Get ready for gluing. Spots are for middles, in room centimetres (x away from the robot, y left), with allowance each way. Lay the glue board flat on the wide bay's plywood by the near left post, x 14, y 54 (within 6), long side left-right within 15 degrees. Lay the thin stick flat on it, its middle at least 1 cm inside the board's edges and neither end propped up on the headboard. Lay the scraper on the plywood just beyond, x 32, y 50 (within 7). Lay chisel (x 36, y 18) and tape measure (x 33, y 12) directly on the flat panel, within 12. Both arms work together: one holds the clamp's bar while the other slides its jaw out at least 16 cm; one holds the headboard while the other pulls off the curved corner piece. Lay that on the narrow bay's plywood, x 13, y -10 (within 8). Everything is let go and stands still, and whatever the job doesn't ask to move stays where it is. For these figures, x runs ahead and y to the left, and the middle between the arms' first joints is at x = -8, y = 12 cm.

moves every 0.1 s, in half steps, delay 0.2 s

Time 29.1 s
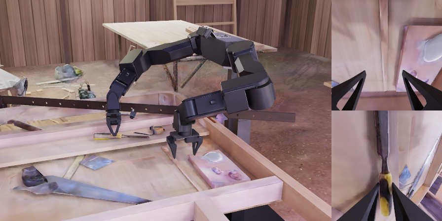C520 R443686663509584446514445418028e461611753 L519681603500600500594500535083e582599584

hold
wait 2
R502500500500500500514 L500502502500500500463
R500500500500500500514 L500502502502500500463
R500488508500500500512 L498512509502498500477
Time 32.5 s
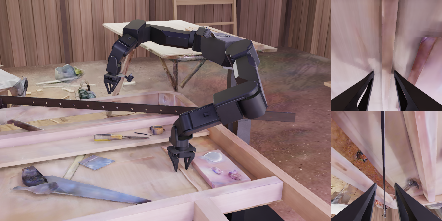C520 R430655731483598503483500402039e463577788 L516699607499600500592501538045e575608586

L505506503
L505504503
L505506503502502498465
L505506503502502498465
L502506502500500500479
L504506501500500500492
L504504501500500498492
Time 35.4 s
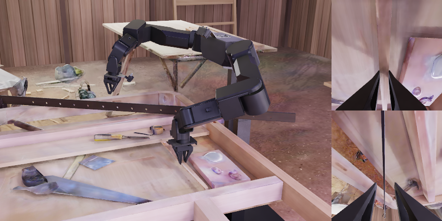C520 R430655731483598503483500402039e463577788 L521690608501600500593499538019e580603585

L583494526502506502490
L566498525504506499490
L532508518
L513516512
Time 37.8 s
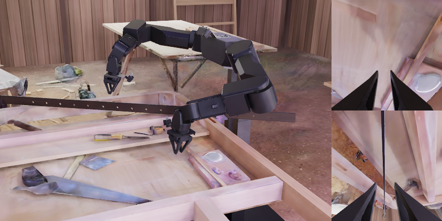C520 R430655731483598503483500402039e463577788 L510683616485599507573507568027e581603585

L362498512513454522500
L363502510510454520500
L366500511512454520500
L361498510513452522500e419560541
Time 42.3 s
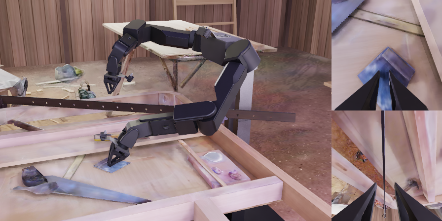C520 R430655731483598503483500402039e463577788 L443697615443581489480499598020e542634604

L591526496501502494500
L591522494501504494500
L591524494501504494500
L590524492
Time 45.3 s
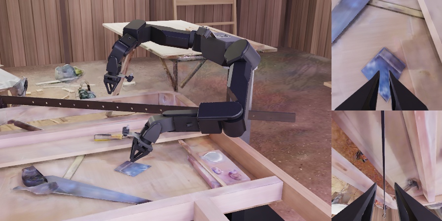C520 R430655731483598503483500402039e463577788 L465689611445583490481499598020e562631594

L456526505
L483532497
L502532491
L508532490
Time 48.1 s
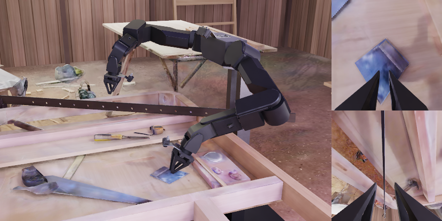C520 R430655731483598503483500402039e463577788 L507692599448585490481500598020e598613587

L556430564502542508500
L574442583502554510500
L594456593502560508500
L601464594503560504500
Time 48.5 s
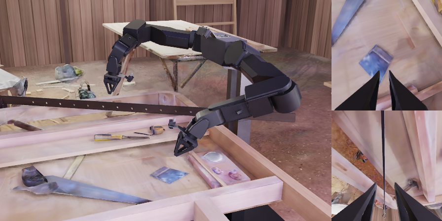C520 R430655731483598503483500402039e463577788 L513676609439579506509499600020e606599587

L601464596505558503500
L595462597505558505500
L591472606507560503500
L582478614509560502500
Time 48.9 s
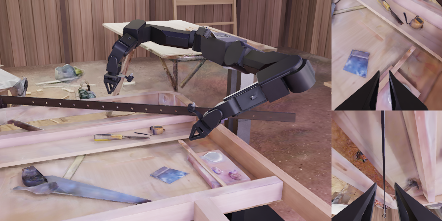C520 R430655731483598503483500402039e463577788 L531668627443575534552501585020e613584590

L575488626511558502500
L571494637512558500500
L568494645516560499500
L563492650519564502500
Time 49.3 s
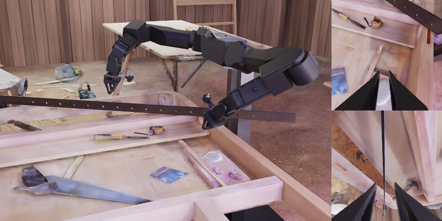C520 R430655731483598503483500402039e463577788 L544667645458573554580502560020e614582591

L564490646519564502500
L564490644517562503500
L558486633517556505500
L558482623517554505500e435646513
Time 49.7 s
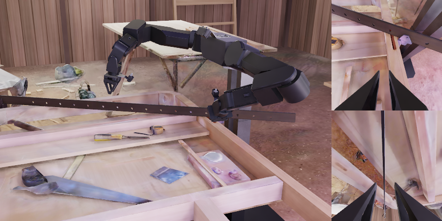C520 R430655731483598503483500402039e463577788 L557668672487569572598498520020e606599588

L542484585513540503500e451614518
L526482568515524503500
L516490527504510501500
L513488514506506499500
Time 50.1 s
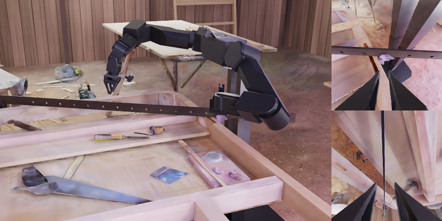C520 R430655731483598503483500402039e463577788 L565668692510563577599500487020e594624589

L514488507
L509490506
L509490506
L509490506
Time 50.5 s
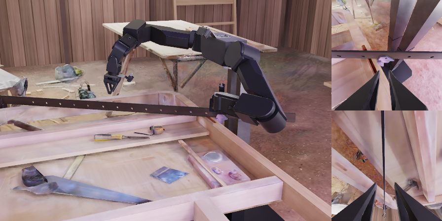C520 R430655731483598503483500402039e463577788 L566668694512563577599500484020e593627590

L507492505
L505494503
L502498502
hold
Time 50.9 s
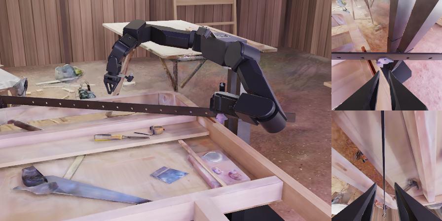C520 R430655731483598503483500402039e463577788 L567667694513562578599500484020e593627590

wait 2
R500514502 L502508508506500499540
R500528502 L503518516512500498540
R503550505 L503538526521498494533
R506574509e492532491 L498554531527496490514
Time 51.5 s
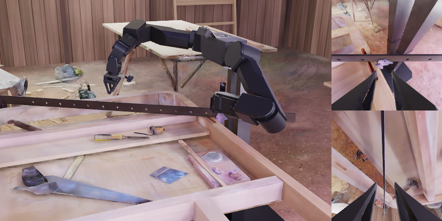C520 R429655731481598503483500402039e463578788 L568666696513559580598501483044e593628590

R509586513503502493500e492534489 L495552527516494491505
R502580518505504497500 L493542524507494494500
R502570510 L496524521
R507560507 L497518517
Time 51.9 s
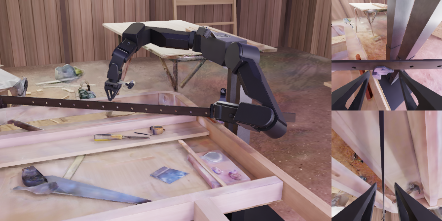C520 R429665731481598502483499401040e462582788 L569673703516544588598501482066e594637594

R503532504 L500514508
R501516504e498502490 L500512500
R502512500e498498490 L500512498
R503510504 L500512498
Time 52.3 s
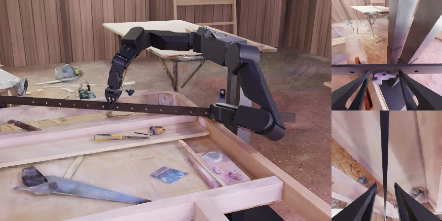C520 R430673732482598502482499402040e461587787 L569674706515543589599501483066e594641596

L500512498
L500512498
L500512498
L498506498
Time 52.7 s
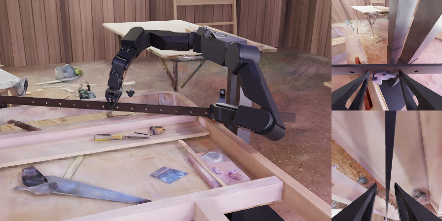C520 R430675733483598503482500402040e461587787 L569674706515543589599501483066e594641596

hold
hold
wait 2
R502500498500500498461 L500500498500500500462
R500500500500500500461 L500500500500500500462
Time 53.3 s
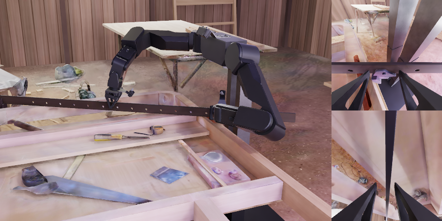C520 R430675733483598503482500402040e461587787 L569675706515543589599500484066e594641596

R498498500500500500477 L498500500500500500477
L502500500500502500494
hold
hold
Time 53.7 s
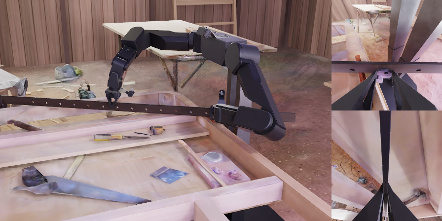C520 R430675733482598503482500402005e461587787 L568675706514543589599500485034e594641596

hold
L502500500500502500506
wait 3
L510500498
L520500496
L535500493
L549498492
L564498491
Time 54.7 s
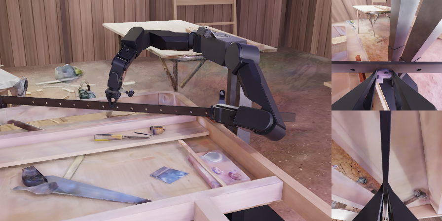C520 R430675733483598503482500402005e461587786 L569675706513543589599502485033e595641596

L567498490
L575498489
L580498490
L584498489498502492500
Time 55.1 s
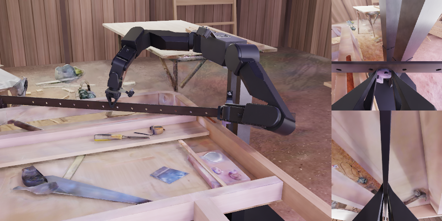C520 R430675733483598503482500402005e461587786 L578675704512543590599503485032e602635594

L587498488498504492500
L589498488498504492500
L589500488500502490500
L589500488500502490500
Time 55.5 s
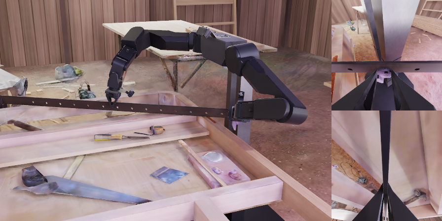C520 R430675733483598503482500402005e461587786 L592675702511544589599505485032e609625592

L589500488498504490500
L589500486498504488500
L589500486500502488500
L581502486500504488500
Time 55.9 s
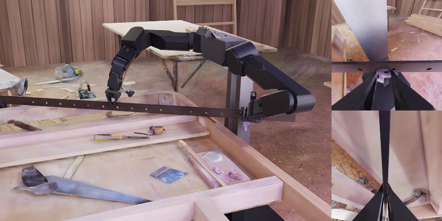C520 R430675733483598503482500402005e461587786 L604675700511544589599505486031e612618591

L569502488498504488500
L541504492497502495500
L527502494498502492500
L519502494499504494500
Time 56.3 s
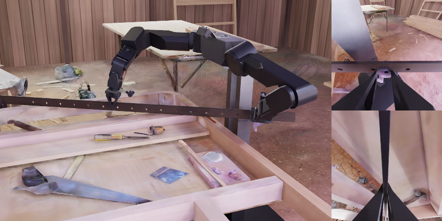C520 R430675733483598503482500402005e461587786 L615675698512544589599503485031e612613590

L517504494499504494500
L515504495
L513504495
L513504495
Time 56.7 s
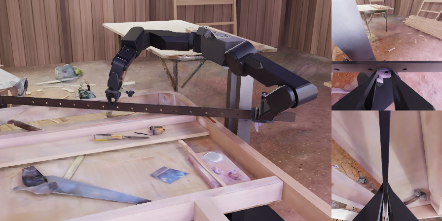C520 R430675733483598503482500402005e461587786 L616675698513544589599502485031e612613590

L513504495
L513504495
L513504495
L513504495
L513504495
L513504495
L513504495
L513504495
R500484498500500500540 L508500488499502496540
R500468498500500500540 L504496481499502496540
R504442499498498500540 L495484464498500498533
R513434505500498498540 L493472444498500498514
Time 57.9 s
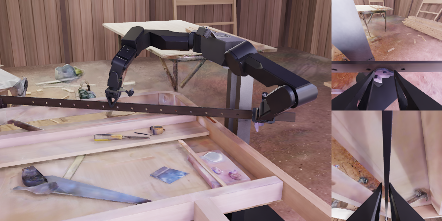C520 R429672733482598504481500402035e462585787 L617675697514543589599501484064e611609589

R541454532499500496540 L467468429488492500505
R559476557496502493526 L438472427480482502500
R587508586497504486510e532492596 L403472426474472503500
R602520600499504486500e541496602 L380476424468466504500
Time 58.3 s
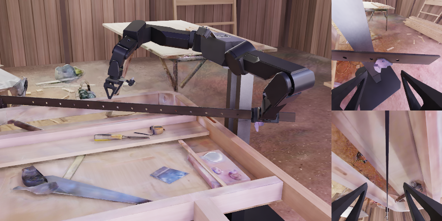C520 R432660736483599503480499402084e464578792 L615671687511547588599496489077e606597587

R604520607500502488500 L372480424465466507500
R611524606497504484500 L371480428465466507500
R613524604497502484500 L380498441466472505500
R618526600497502484500 L390512451466478503500
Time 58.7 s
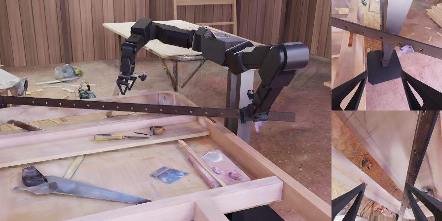C520 R451662758492600500474498404089e475579816 L590669668488569571597494522077e600576588

R619526602499504484500e585510599 L413512473476486505500
R617524603499504484500e597512597 L435504491489492506500
R613518602497504486500 L465498499497496505500
R618520598497506484500 L478494500500500508500
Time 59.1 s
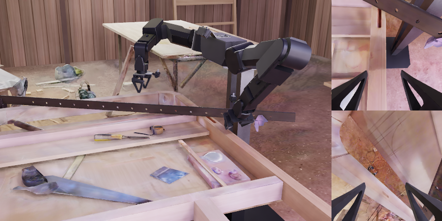C520 R469665776500600499470499405089e489581834 L576673660482582554594497535077e602572590

R622520598497506484500 L488492502
R621518592495506485500 L490492502
R619518582492506483500 L490492502
R613520575494506483500 L490492502
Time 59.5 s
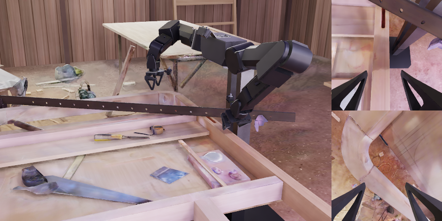C520 R489667800506600498465500406089e518586853 L574673660481582554593498536077e603574589

R591516557499504484500e595466513 L492494502
R561510541500504490500e558460503 L494496501
R535506521502500491500 L496496503
R516502509 L498496502
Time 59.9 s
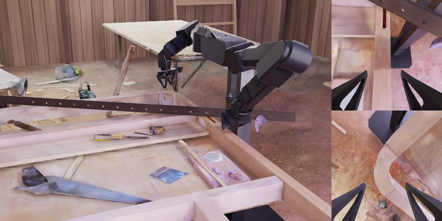C520 R504670811513599493462499408089e541588859 L573673659480582553593499536077e603573589

R513502503 L500496502
R513504503
R513504503
R515504503
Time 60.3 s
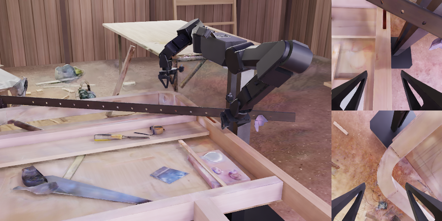C520 R505670812514599493462499407089e542585859 L572673660480582554593499536077e603573589

R513504503
R509502502
R504502501
hold
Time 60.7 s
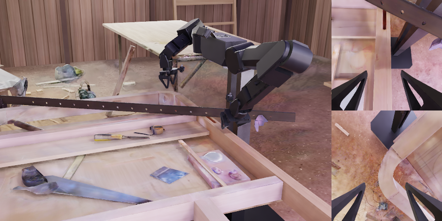C520 R506670812515599494462500408089e542585859 L572673660480582554593500536077e603573589

hold
R504514499 L498516500
R504526497 L494532499
R507544493497502496500 L491552498
R499556494 L489566488
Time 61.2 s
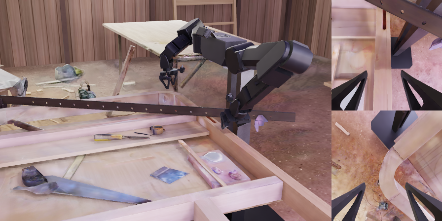C520 R507672813515599495462501408089e542586859 L572673661480581554594500535077e604575589

R491558496 L495564485
R491554496e430496488 L497554486
R489546496e430490486 L502534487
R497540507505498497500 L504520491
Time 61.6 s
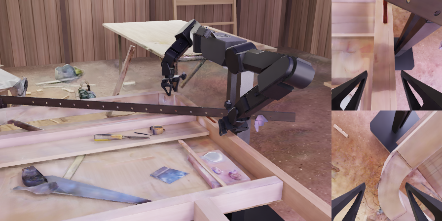C520 R508684811515598491460498409089e535587859 L570683661479581555594501535077e607588588

R492522502 L507512493
R496508499 L507512493
R491502494 L507512493
R491500494 L507512493
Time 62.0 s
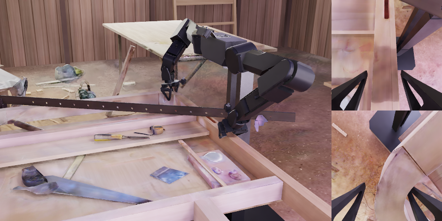C520 R509689813516599494460501408089e528587857 L570684661478581555593501535077e607590587

R491500494 L505510495
R491502494 L502506498
R493502495
R495500497
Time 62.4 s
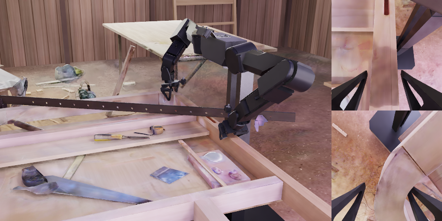C520 R509689812516598494460501408089e528587857 L571686660479582554593500536077e607590587

hold
R498500498
R498500498
hold
R498498498500500500460 L500500500500500500460
R498500500500500500460 L500500500500500500460
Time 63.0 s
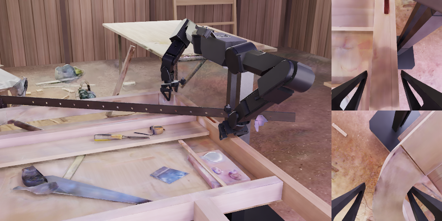C520 R508689812516598494460501408089e527587857 L571686660479582554593500536077e607591587

R498500498498500500460 L500500500500500500460
R500500502500500500460 L500500500500500500460
R502500508502502500460 L500498500500500500460
R503500505502502500460 L500498500500500500460
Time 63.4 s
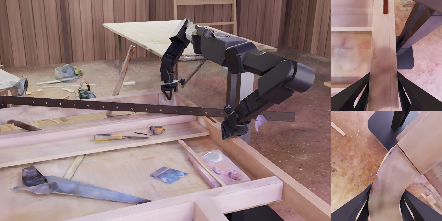C520 R508689811516598492461499408050e527587857 L571686660480582554593500536051e607591587

R501500506502500500460
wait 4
R505500513
R509500525
R516500538
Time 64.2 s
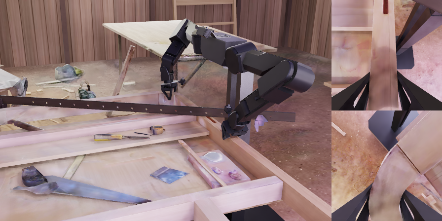C520 R508689811516598493462499408049e527587857 L571686660480582554593500536051e607591587

R520500547502506502490e529470502
R523500554504508499490e529464500
R525500544503504495490
R505498513
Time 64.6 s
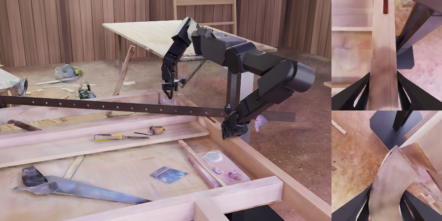C520 R511690820517598494461502408049e531584857 L571686660480582554593500536051e607591587

R500496498
R503496495
R503496495
R504496497
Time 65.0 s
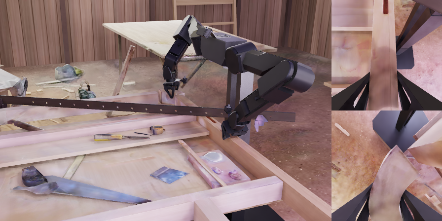C520 R511690821516598494461501408049e533582857 L571686660480582554593500536051e607591587

hold
hold
hold
R502484498 L500498500500500500528
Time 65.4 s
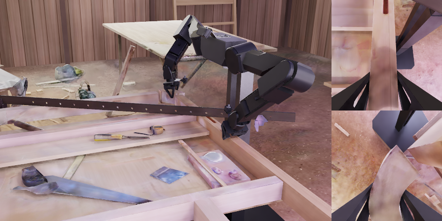C520 R511689821516598494460501408049e534581858 L571686660480582554593500536051e607591587

R502470498 L500496500500500500528
R499438496 L500476500500500500524
R501412494 L500456500500500500506
R495402487497500507490 L500434502
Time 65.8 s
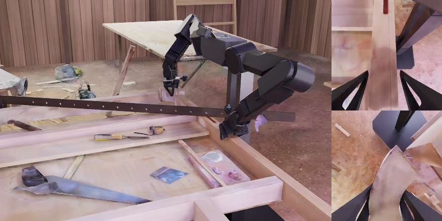C520 R512683822518598494460502408049e539578857 L571685660480582554593499536076e607587588

R496406478497498505490e551452490 L497422507
R492436451e503482495 L495430505
R490462429 L495442507
R480486384495492503490 L495468505
